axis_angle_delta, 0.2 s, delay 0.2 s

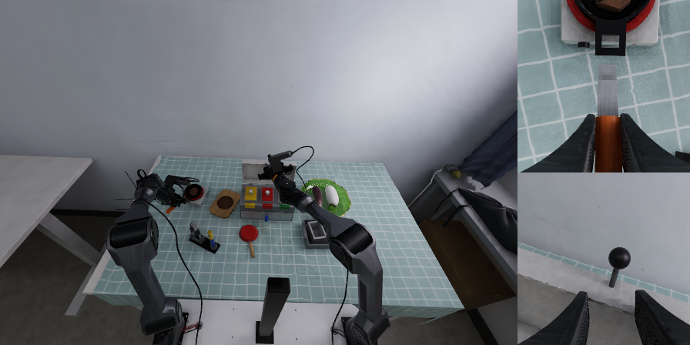R 544 -14 247, 92 21 -32, 28 -95 17, 33. L 421 396 108, 30 -7 -95, -19 -98 1, 17. Camera -110 38 865, 70 0 -71, 2 -100 2

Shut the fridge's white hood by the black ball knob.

right position: 0.1 -0.3 1.9; rotation: 0.56 -0.79 -0.24 2.2; gripper: 3.4
left position: 1.0 -0.4 -0.4; rotation: 0.03 0.99 -0.10 2.5; gripper: 0.1
